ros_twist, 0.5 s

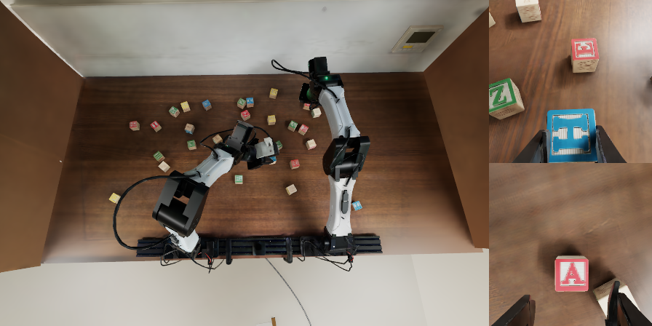R 578 -230 85, 38 -11 -92, -26 -96 1, 47. L 321 -44 86, 8 -76 -65, -99 -13 3, 28. Camera 38 53 933, 30 0 -95, -1 -100 0

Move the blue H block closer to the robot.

right_twist: {linear: {x: 0.000, y: 0.000, z: 0.000}, angular: {x: 0.00, y: 0.00, z: 0.00}}
right_gripper: {position: 0.047}
left_twist: {linear: {x: -0.031, y: -0.002, z: -0.009}, angular: {x: 0.00, y: 0.01, z: -0.09}}
left_gripper: {position: 0.000}
